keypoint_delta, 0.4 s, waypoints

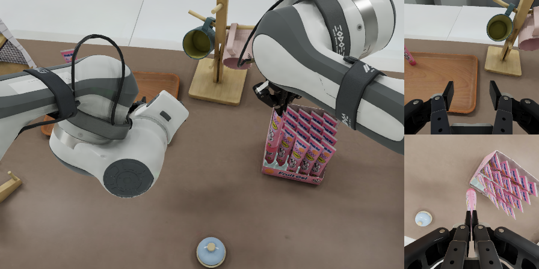R 156 577 466, 3 100 1, 94 -3 33, 5. L -107 644 542, 1 52 86, 100 -1 -1, 57. Camera 851, -1 82 57, 100 1 0

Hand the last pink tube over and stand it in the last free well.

R539557497507501497491501507 L399557595456501512450500475
